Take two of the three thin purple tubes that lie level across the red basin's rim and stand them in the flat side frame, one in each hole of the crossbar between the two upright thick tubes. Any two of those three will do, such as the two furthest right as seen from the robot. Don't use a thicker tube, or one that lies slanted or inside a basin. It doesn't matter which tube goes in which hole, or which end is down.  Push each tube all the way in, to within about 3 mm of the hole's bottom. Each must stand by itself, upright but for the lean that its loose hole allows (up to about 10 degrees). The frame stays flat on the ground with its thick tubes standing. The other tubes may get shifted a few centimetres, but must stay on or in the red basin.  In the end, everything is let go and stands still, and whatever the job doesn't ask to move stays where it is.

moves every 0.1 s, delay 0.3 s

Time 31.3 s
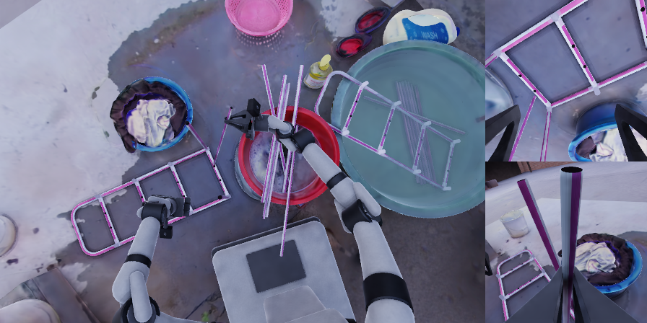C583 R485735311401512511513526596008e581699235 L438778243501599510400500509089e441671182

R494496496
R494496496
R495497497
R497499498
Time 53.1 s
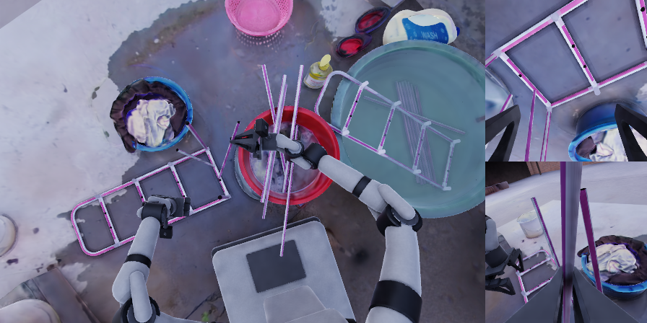C583 R491733292401511506508527596007e598689233 L438778243501599510400500509089e441671182

R498500502
R498496502
R499495502
R499495503
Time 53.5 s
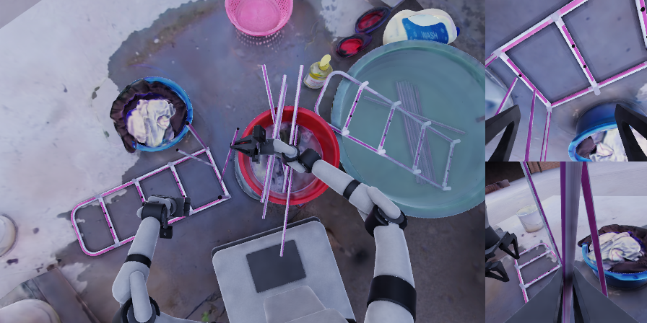C583 R490741292401511505508528596007e595695232 L438778243501599510400500509089e441671182

R500495503
R500496502
R500497501
R500498501
hold
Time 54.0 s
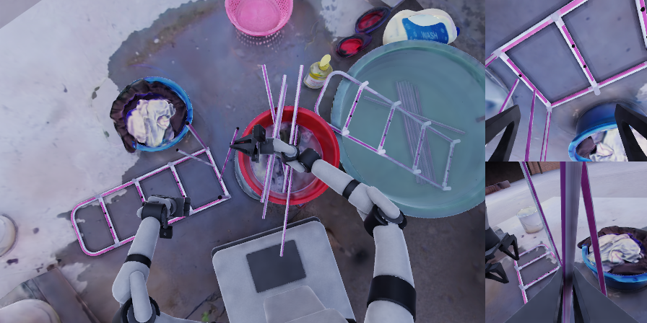C583 R490740292401510505508528596007e594695232 L438778243501599510400500509089e441671182

hold
hold
hold
R500502499
